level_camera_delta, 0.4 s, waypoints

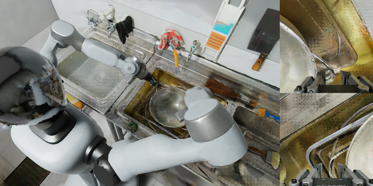R 252 917 346, 9 99 -4, -44 7 89, 30. L 116 943 654, 57 81 16, -40 10 91, 28. Camera 1132, 0 85 53, 100 1 0

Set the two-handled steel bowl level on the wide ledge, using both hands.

R502503501501500500470 L502501500500500499472
